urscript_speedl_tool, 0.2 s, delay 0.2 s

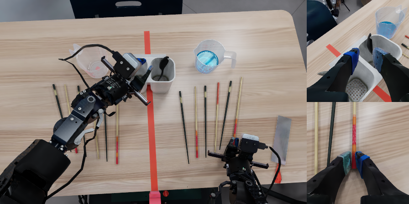R 255 741 96, 17 64 75, 98 -1 -22, 5. L -12 587 275, 65 33 68, 70 7 -71, 20. Camera 754, 1 96 28, 100 -1 0

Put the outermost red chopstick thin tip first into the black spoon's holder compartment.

speedl(in_tool([0.000, 0.000, 0.000, 0.00, 0.00, 0.00]), a=5) # right
rq_move(255) # right
speedl(in_tool([0.002, 0.005, 0.001, -0.03, 0.00, 0.04]), a=5) # left
rq_move(199) # left
